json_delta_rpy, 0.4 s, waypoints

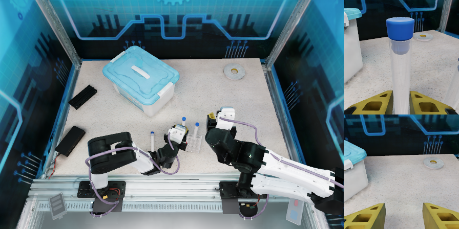R 223 -171 269, 97 -1 -25, 0 -100 1, 34. L 245 -43 123, 91 -39 -10, -40 -92 -1, 13. Camera -169 0 953, 50 0 -87, 0 -100 0

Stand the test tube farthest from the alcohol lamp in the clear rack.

{"right": {"position": {"x": 0.1, "y": 0.2, "z": 0.3}, "grip": 0.37}, "left": {"position": {"x": 1.1, "y": 0.5, "z": -6.8}, "rotation": {"roll": -0.2, "pitch": -0.1, "yaw": 0.0}, "grip": 0.00}}
